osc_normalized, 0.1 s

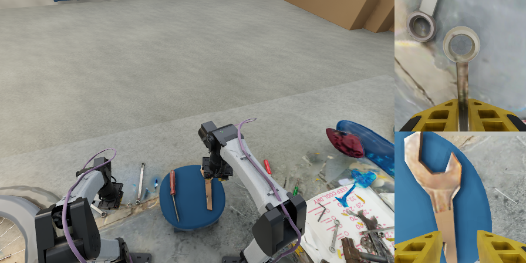R 252 -95 202, 2 2 -100, -2 -100 -2, 30. L 201 301 44, -1 -1 -100, 100 -2 -1, 7. Camera -88 -35 837, 67 1 -75, 3 -100 1

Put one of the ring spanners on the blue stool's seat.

[0.013, -0.089, -0.019, 0.003, -0.001, -0.026, 0.25, -0.005, -0.049, 0.063, -0.005, -0.001, -0.070, 1.00]
